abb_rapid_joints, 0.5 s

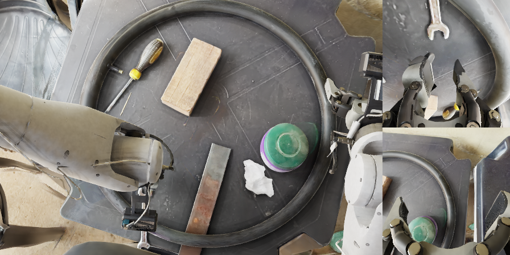R joints -52 -66 81 -112 -65 10 81, 560 -242 251, 80 13 -59, 16 -99 0, 121. L joints -25 -66 43 -115 78 -50 -10, 297 114 46, 0 2 -100, -23 97 2, 25. Camera 221 -25 1073, 20 6 -98, 31 -95 0
T_ROB_R: MoveAbsJ [-52.0,-66.3,81.2,-111.7,-64.8,9.6,80.8], vmax, fine, tool0;
T_ROB_R: g_MoveTo 120.6;
T_ROB_L: MoveAbsJ [-25.1,-66.4,42.8,-114.7,78.1,-49.9,-10.4], vmax, fine, tool0;
T_ROB_L: g_MoveTo 25.5;

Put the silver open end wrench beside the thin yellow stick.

T_ROB_L: MoveAbsJ [-26.2,-73.2,42.1,-121.3,58.5,-42.3,-27.0], vmax, fine, tool0;
T_ROB_L: g_MoveTo 29.2;
